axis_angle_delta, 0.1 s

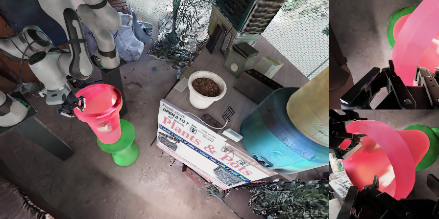R 135 7 820, 72 1 -69, -70 3 -72, 87. L 287 -86 792, 19 -1 -98, -5 100 -2, 35. Camera 868 -156 1540, -30 47 -83, 75 66 10

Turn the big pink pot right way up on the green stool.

right rotation: -0.05 -0.66 0.75 0.1; gripper: 8.8
left position: 2.1 -2.0 -2.4; rotation: 0.85 -0.53 -0.05 1.8; gripper: 0.0
